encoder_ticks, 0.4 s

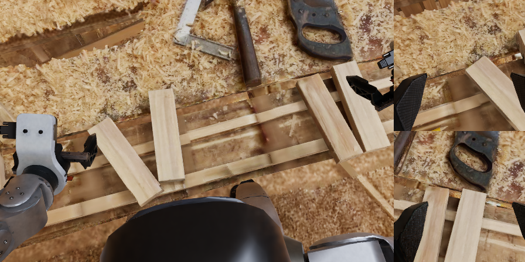R joints 2 -57 -28 -8 26 57 48, 259 -322 125, 63 23 -74, 31 -95 -3, 81. L joints -105 109 -136 -47 -96 4 28, 231 186 124, 64 -15 -75, -21 -98 2, 81. Camera 100 -3 738, 17 -3 -99, -16 -99 0
2069,1401,1726,1958,2347,2698,2597,81,853,3288,496,1512,961,2088,2364,81

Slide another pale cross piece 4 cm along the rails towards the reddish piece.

done
